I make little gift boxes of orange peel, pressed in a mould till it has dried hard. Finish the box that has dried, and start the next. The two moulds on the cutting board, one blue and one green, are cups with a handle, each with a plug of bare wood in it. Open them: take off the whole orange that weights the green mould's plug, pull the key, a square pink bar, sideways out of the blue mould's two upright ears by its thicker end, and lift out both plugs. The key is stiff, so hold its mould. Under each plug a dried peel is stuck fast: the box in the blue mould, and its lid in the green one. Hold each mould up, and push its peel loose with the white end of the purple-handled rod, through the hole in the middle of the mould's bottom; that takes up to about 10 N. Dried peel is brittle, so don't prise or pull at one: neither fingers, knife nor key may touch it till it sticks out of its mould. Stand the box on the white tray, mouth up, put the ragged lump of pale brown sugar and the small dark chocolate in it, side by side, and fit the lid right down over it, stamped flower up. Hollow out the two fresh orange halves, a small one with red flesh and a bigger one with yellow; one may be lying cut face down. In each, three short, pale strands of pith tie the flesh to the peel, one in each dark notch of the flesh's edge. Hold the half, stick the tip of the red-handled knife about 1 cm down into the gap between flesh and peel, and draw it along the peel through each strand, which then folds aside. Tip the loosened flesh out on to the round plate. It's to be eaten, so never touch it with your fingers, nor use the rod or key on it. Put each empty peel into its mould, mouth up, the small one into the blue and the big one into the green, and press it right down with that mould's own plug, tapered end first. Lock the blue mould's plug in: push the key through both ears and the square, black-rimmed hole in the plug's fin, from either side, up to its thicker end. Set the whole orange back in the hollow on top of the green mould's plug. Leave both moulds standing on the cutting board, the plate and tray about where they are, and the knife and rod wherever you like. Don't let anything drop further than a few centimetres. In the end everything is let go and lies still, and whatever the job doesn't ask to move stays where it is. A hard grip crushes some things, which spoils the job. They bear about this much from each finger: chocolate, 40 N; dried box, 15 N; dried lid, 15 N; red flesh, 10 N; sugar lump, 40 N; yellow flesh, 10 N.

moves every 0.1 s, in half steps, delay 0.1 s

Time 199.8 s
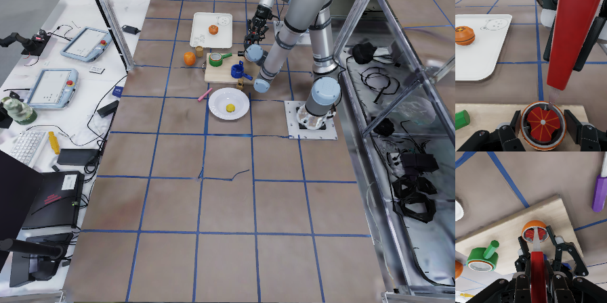C561 R545717557469579447588502452018 L543739555500564577600500501058

hold
R498502501500486500490
R495502503500470500490
R490500503500456500490
R487498505500446500490
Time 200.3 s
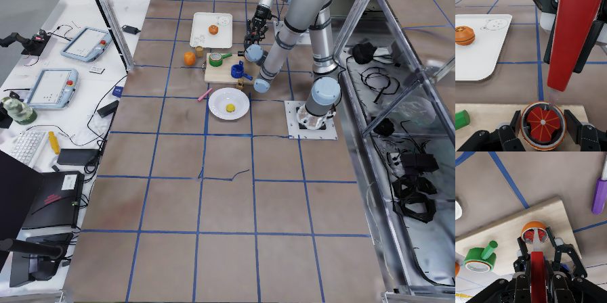C561 R545718558473579445591502458018 L543739555500564577600500501058

R487498505500450500490
R489498504500456500490
R486498504500452500490
R483498503500446500490
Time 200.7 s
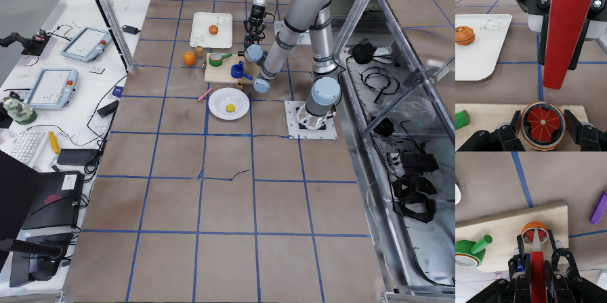C561 R544718558486579441598501478018 L543739555500564577600500501058

R482498501500446500490
R484498500500448500490
R488498500498462501490
R493498500500474500490
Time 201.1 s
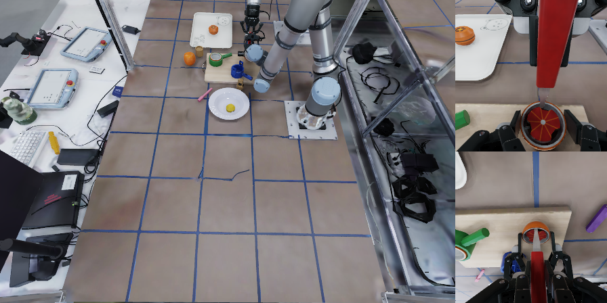C561 R542718558499580439600501500018 L543739555500564577600500501058

R497484499500488500490
R500470500500498500490
R499468498500512500490
R498470497500522500490
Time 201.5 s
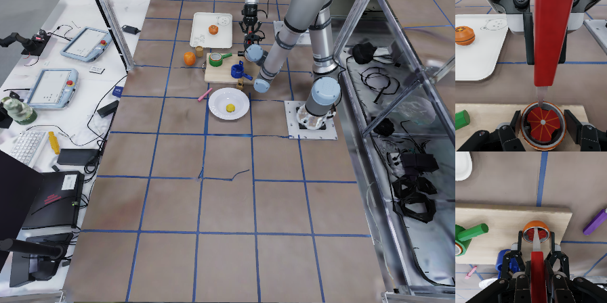C561 R542716558502579439600501504018 L543739555500564577600500501058

R495480491498546501490
R492488486498568501490
R490494483498592501490
R488496479498608501490
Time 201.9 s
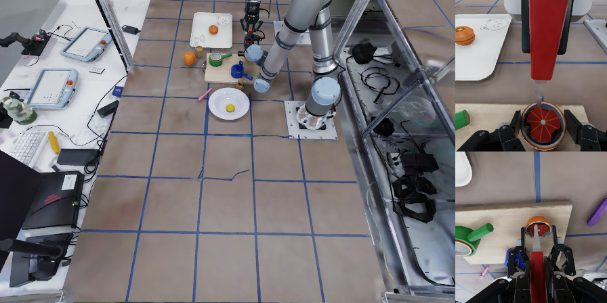C561 R541714557489580441599501483018 L543739555500564577600500501058

R485498479498618501490
R485496479497624502490
R485496479498624504490
R487496478498624504490
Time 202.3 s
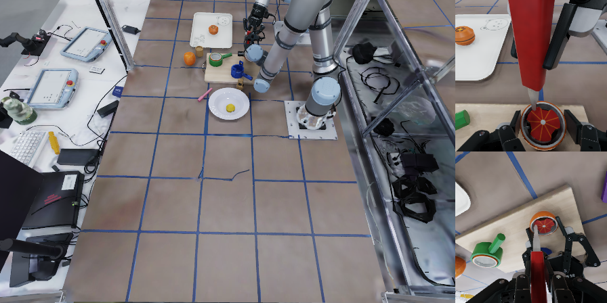C561 R539715555465581452582502442018 L543739555500564577600500501058

R489494481496608505490
R490492483496592505490
R492490486494566506490
R495492491496540505490
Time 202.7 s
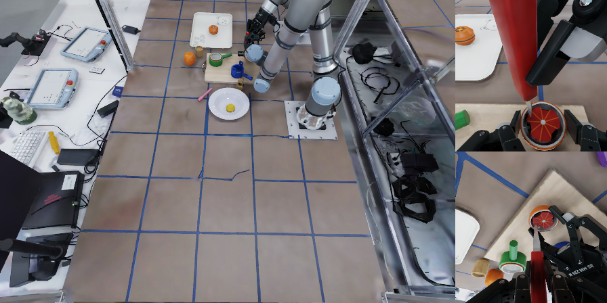C561 R538715553448580471551502414018 L543739555500564577600500501058

R497494495498522504490
R498496497499510503490
R499496498
hold
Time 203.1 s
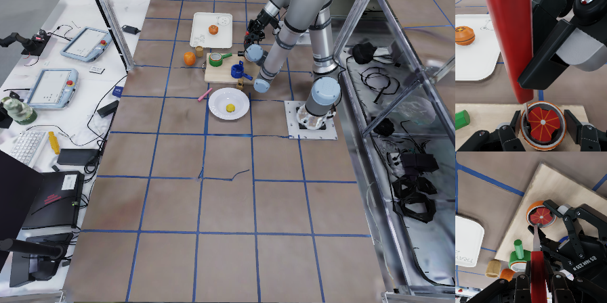C561 R538715553444579475543502410018 L543739555500564577600500501058

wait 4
R497500499
R497502499
R497506499
R498508501
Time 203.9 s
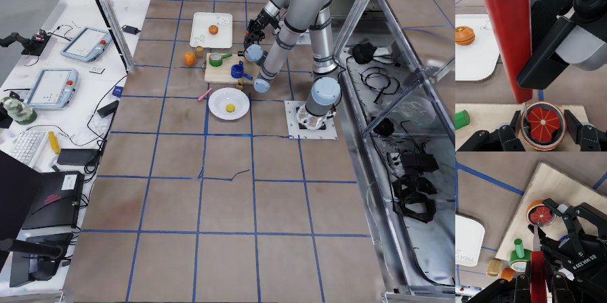C561 R538714552444579475542502409018 L543739555500564577600500501058

R498510501
R500510500
R500512500
R500510500
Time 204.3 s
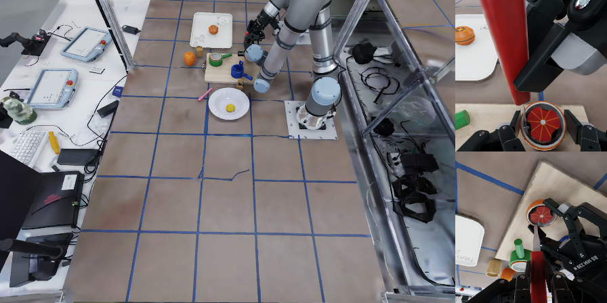C561 R537715552443579475542502409018 L543739555500564577600500501058

R501510502
R501510502
R501510502
R501512502
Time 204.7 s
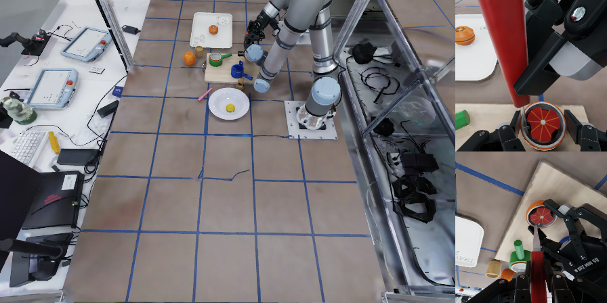C561 R537716552443579475542502409018 L543739555500564577600500501058

R501512502
R503510501
R503508501
R503506501
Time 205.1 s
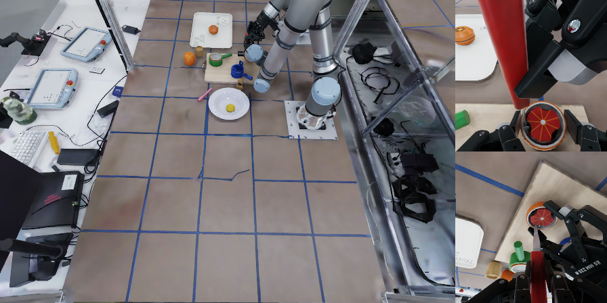C561 R537717552443579475542502409018 L543739555500564577600500501058

R502504499
R500504500
hold
R501502497499486498490
R501502495499472498490
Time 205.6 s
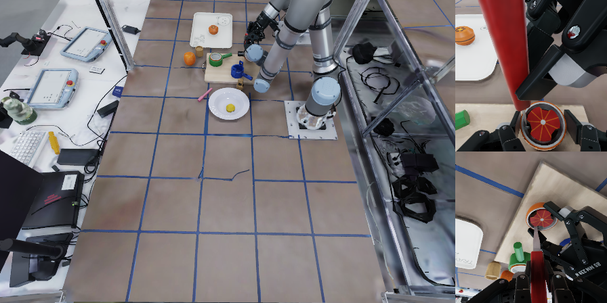C561 R537717552444579475543502410018 L543739555500564577600500501058

R502502492501456497490
R503502489502446499490
R501500490500450500490
R502500492500456500490
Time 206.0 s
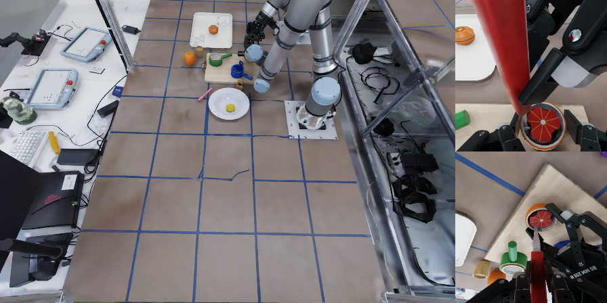C561 R537718551450580466558502419018 L543739555500564577600500501058

R504500491500452500490
R506500490500444500490
R506500490500444500490
R506498490498446501490
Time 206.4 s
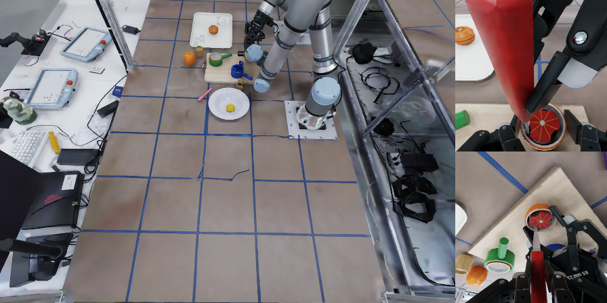C561 R538718550458580456574502433018 L543739555500564577600500501058

R502498492498460501490
R501496495498474501490
R501484497498488501490
R499470498500498500490
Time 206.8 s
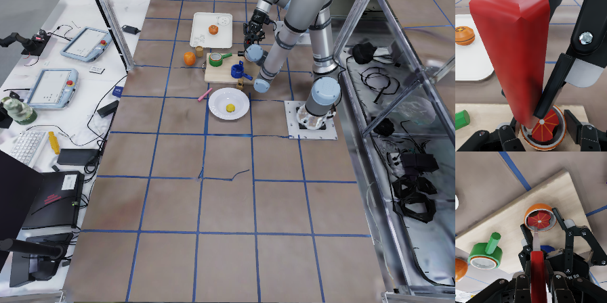C561 R538718549466579450584502445018 L543739555500564577600500501058

R497458502500504500490
R496450505500506500490
R489448518
R481446532
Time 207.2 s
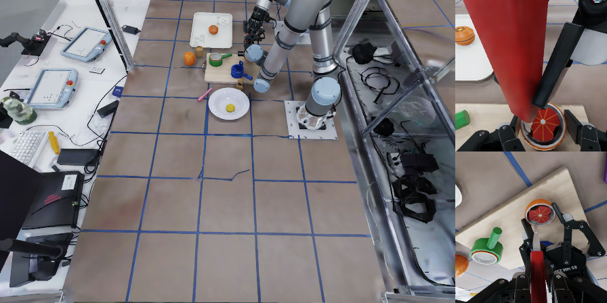C561 R538713549465579450583502444018 L543739555500564577600500501058

R473440548
R467436559
R469442555
R473450548
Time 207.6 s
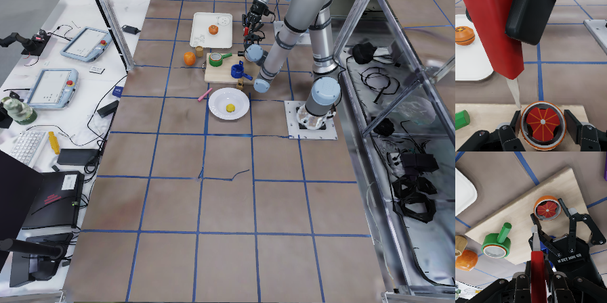C561 R535706555465579451583502444018 L543739555500564577600500501058

R481466534
R487478521
R493488511
R496494505
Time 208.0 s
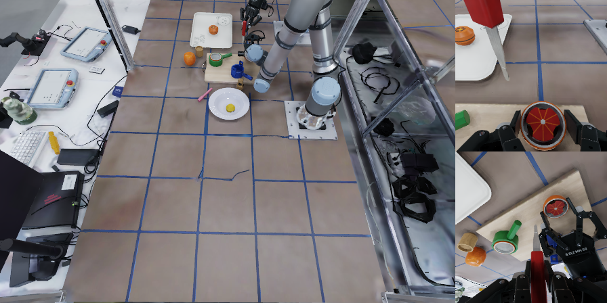C561 R532702559465579451583502444018 L543739555500564577600500501058

R499496503
hold
hold
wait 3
R501508509508502493490 L500482500
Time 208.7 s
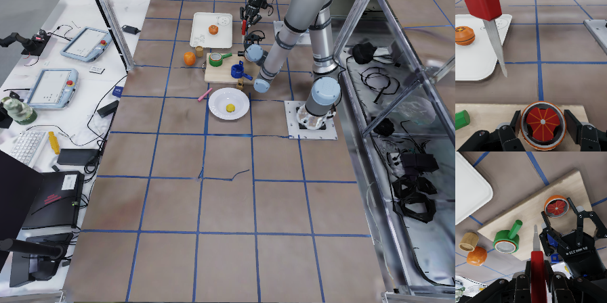C561 R532702559465579451583502444018 L543739555500564577600500501058

R503518517516502488490 L500464500
R507542540538506473490 L496444489497500502490
R512562560556508461490 L490428476494500501490
R516582579573510446490 L481416451487500501490
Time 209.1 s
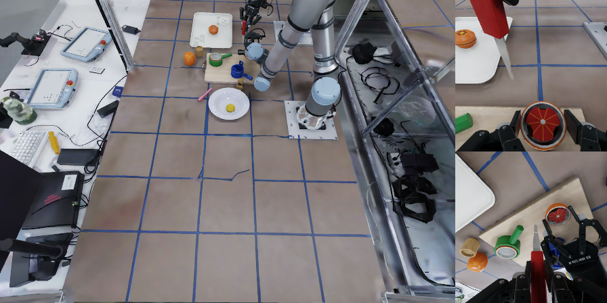C561 R533705562470586459582501442018 L542734555500565576600500500058

R519594593586512436490 L472408428481500499490
R523600603593512430490 L460402399474500499490
R523602607597512425490 L450396374469500499490
R524602609599512424490 L441408351463500501490
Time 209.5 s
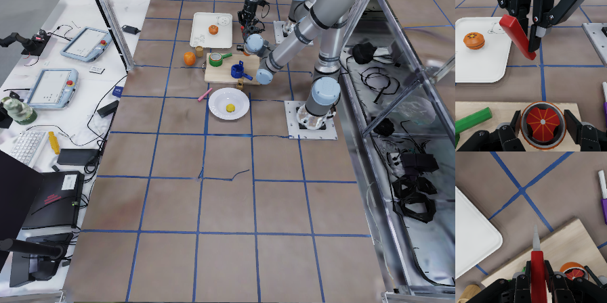C561 R535717573494600493579500438018 L538724545500571570600500501058

R524602609598512422490 L437422335461500500490
R523598607595512421490 L432446320456502500490
R522596605594512422490 L427466307452502500490
R518586594582510429490 L422480293449502500490
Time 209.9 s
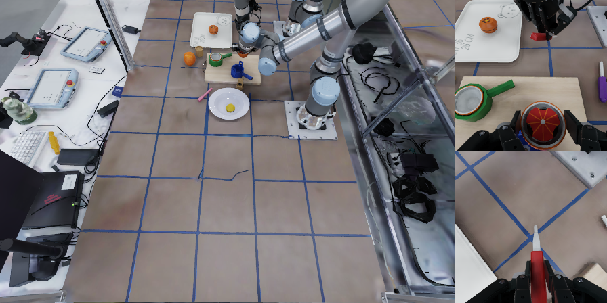C561 R538729587528591532575500434018 L530715525500582557600500501058

R515576582572508437490 L418490284446500499490
R511568563554506450490 L415494279446500499490
R508564546541504462490 L414496277444500500490
R505560529525502476490 L416506280446500499490
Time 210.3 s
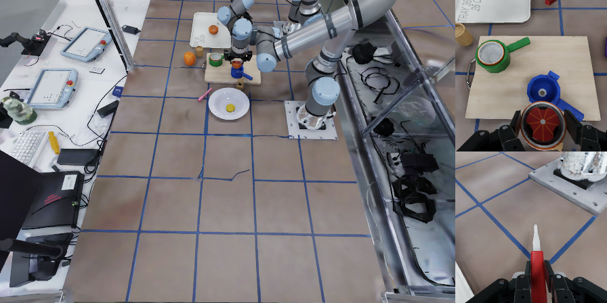C561 R540738596550569553573501431018 L520714500500593538600500500058

R503558517515500486490 L418516287446500499490
R502542508509500492490 L423538300451500499490
R500530504505500497490 L428556313453500499490
R501518502503500498518 L438568337456500500490
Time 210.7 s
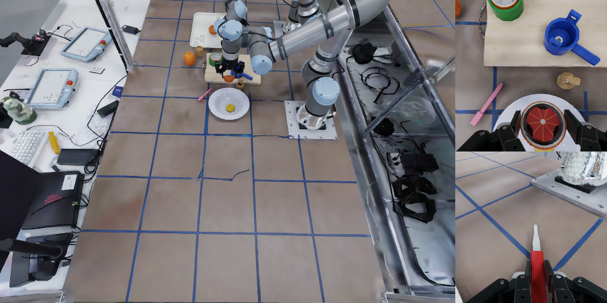C561 R540744598554562557572501431018 L510717475500599517600500500058

R500510500502500499518 L444574359458500499490
R500506500500500500518 L455574387449500500490
R500504500500500500518 L466570409439500498490
R500504500500500500511 L476566435421500500490
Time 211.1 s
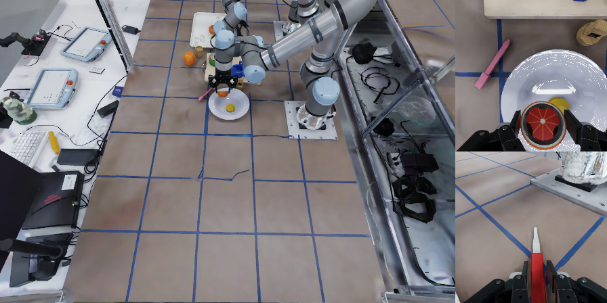C561 R540745598554562557572501431036 L504726458500600497600500500058

L485560458408500500490
L489554474399500501490
L493546483394502501490
L494532490390502502490
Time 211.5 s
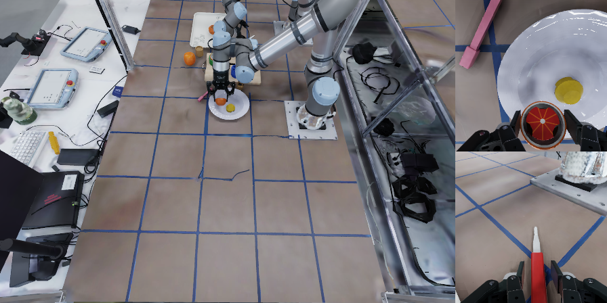C561 R540745598554562557572501431036 L502734453501592460600499501058

L494518494387502501490
L495508496387502501490
L495502499390504502490
L494498501406504501490
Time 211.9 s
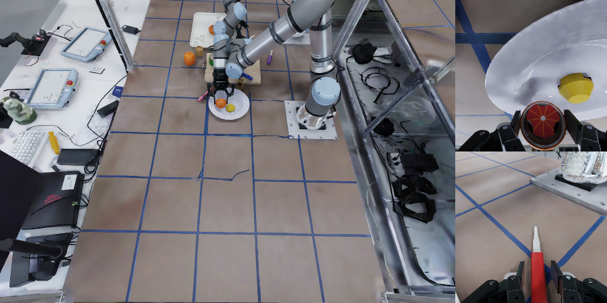C561 R540745598554562557572501431036 L503736451503563423600498502058

L492498502425506502490
L491498505450506501490
L493500504470504501490
L495500503484502500490
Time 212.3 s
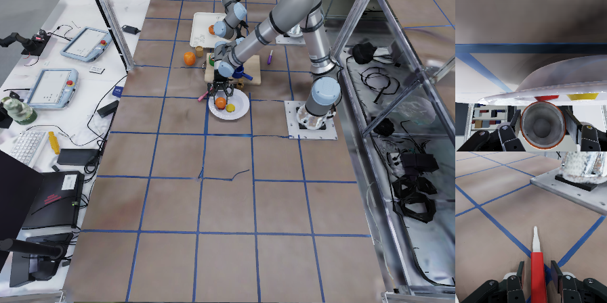C561 R540745598554562557572501431036 L502736451501538408600499501058

L497500502491502501490
hold
hold
hold
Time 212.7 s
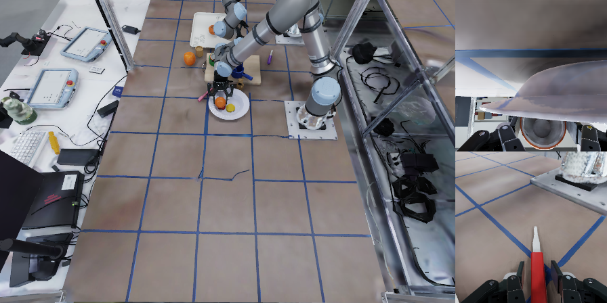C561 R540745598554562557572501431036 L502736452500535406600500500058

hold
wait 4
L500484500
L500466500
L501446502503500501490
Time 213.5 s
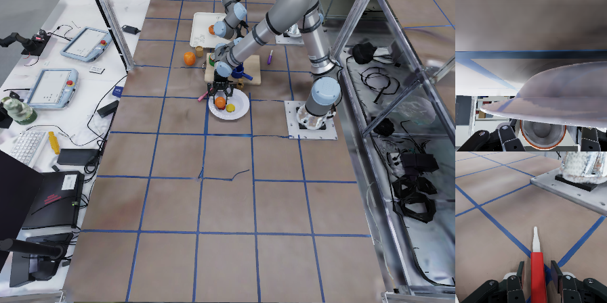C561 R540745598554562557572501431036 L502736452500534406600499500058

L502430503504500500490
L505438513516502500490
L508448521525504499490
L514464540546508499490
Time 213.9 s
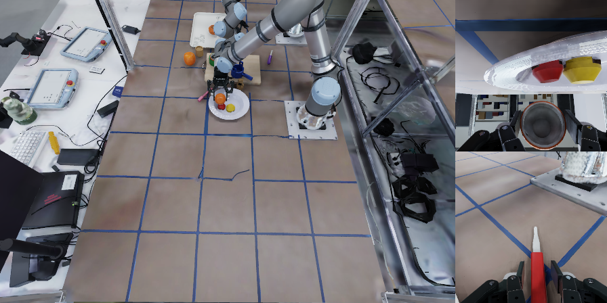C561 R540745598554562557572501431036 L502728453500538407600500500058

L521474557563510498490
L527482579586514496490
L532484595601518495490
L534484605612520493490
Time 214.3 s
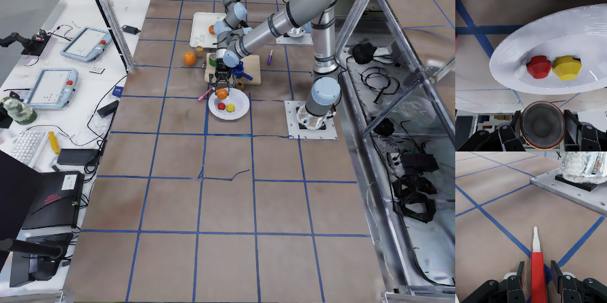C561 R540745598554562557572501431036 L505726460498562422600499496058

L535482612618522492490
L535480616619522489490
L535478621620522488490
L535476621621522485490
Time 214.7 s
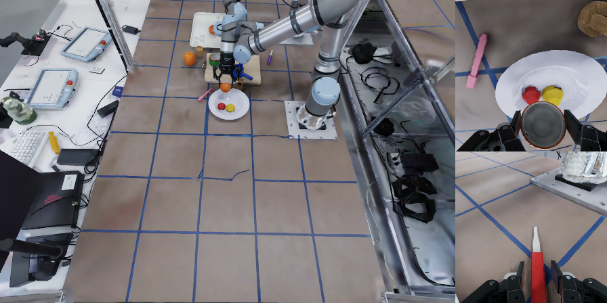C561 R540745598554562557572501431036 L509724473497592460599498487058

L538474621620522484490
L538472621620522479490
L539470619620520476490
L541470618619520475490
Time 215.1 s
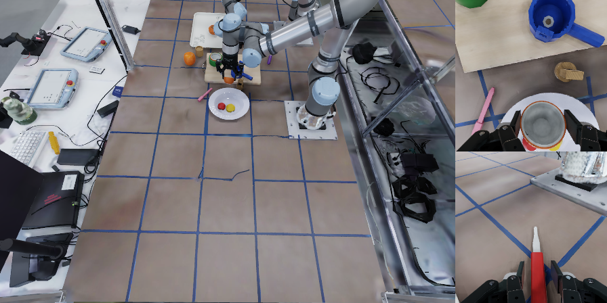C561 R540745598554562557572501431036 L514722487504599510597498477058

L539468614617518471490
L535468604607516473490
L531470593598514473490
L523476572577510478490
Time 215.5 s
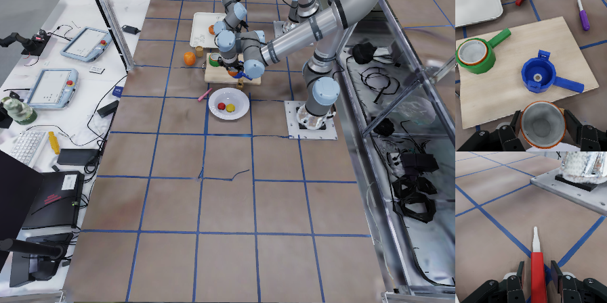C561 R540745598554562557572501431036 L520719501519583553595498468058

L516478555560508484490
L508486534540504489490
L503490521524502493490
L502494511512500497490
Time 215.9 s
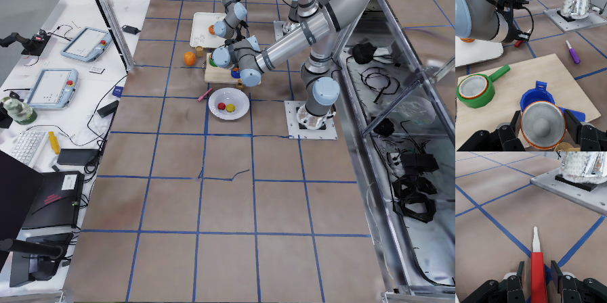C561 R540745598554562557572501431036 L522717507526567570594500465058

L499496505
hold
hold
hold
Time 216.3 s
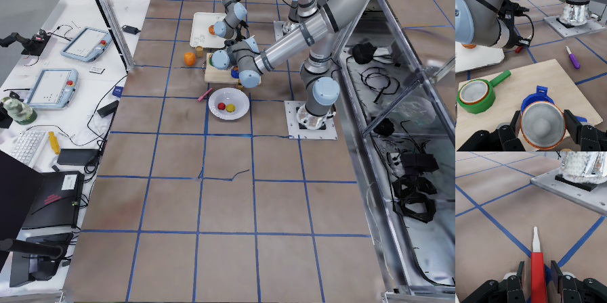C561 R540745598554562557572501431036 L522717508526565571594500465058

hold
L506504515
L511508531
L521512557
L531516577
L530522575
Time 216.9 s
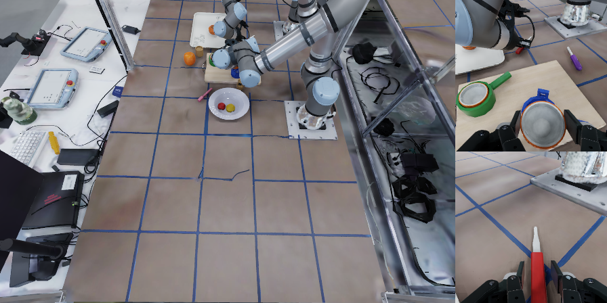C561 R540745598554562557572501431036 L523718512526565571594501465058

L528528567
L521540548
L514552531
L508562518
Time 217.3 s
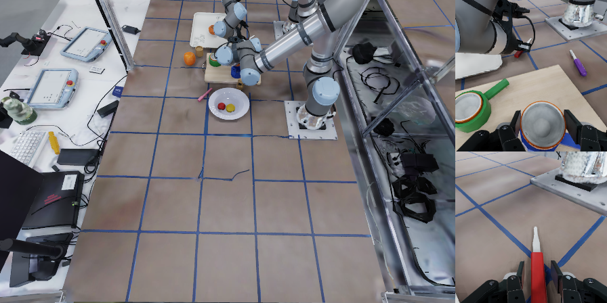C561 R540745598554562557572501431036 L526721520526565571594501465058

L505570509
L503568505
L504562502
L504546502
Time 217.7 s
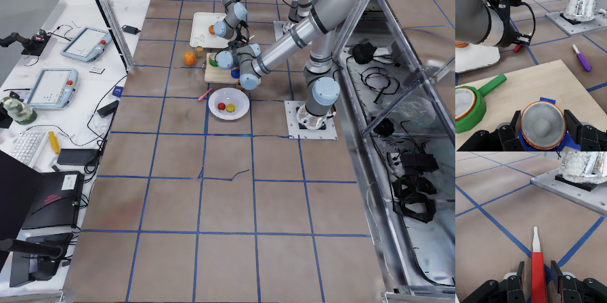C561 R540745598554562557572501431036 L526729521526565571594501465058

L503530501
L503516501499500498514
L503508501499500498509
L503504501499500498509
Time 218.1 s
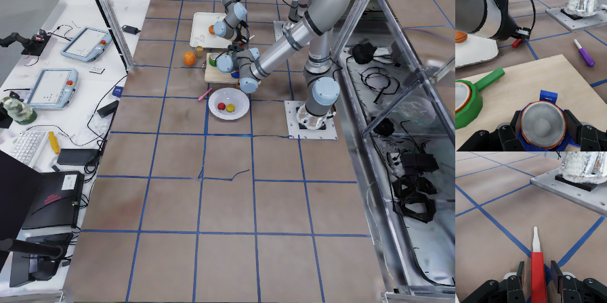C561 R540745598554562557572501431036 L526733521526565571594500465058

L503502501499500498509
L503502501500500500508
hold
hold
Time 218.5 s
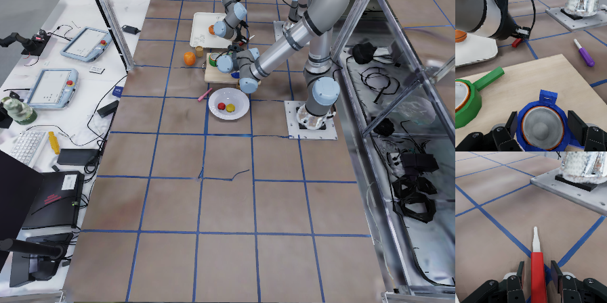C561 R540745598554562557572501431036 L526733521526565571594500466066

hold
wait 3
R494482494 L498482497
R489466488 L495466491
R481446472498500501512 L489446481
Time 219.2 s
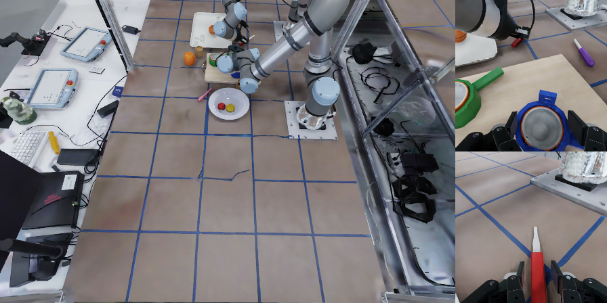C561 R540744598554562557572501431036 L527732521526565571594500465066

R476430458498498504512 L481430472
R477430437493498508512 L468432456
R479436420488496511512 L458436443
R481440384481494518500 L434440418
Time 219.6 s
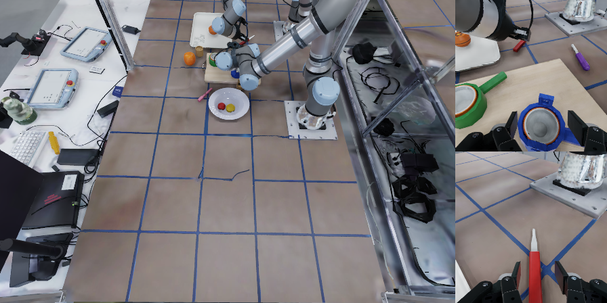C561 R537737592553564556573501431048 L524725517526565571594500465066

R483442355475494524500 L415442397
R483440323466492529500 L397442379
R483438299462490534500 L388440366
R484442281457490537500 L389450368499502498500
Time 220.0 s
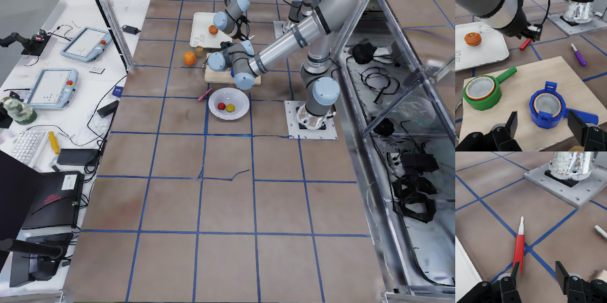C561 R535730574544575550574501433048 L514718505526565571594500465066

R483444272455488538500 L392458373497504499500
R483452264453488539500 L394482386496508500500
R484458262452488537500 L397504394494512501500
R483468260450488538500 L393534400490518503500
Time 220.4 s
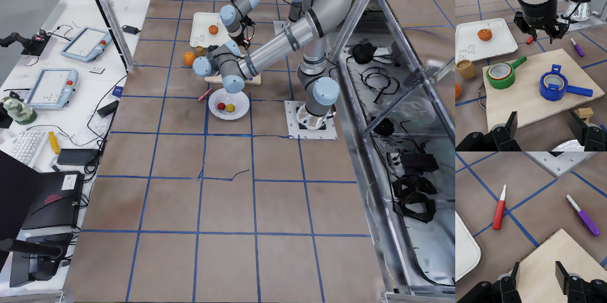C561 R533724547529589536577501437048 L501714490528566570593500463066

R484476257450488538500 L389558405487524505500
R482484263451490535500 L381578403484528509500
R484490269453490534500 L375592401483532510500
R487496295457490530500 L384590408483530510467
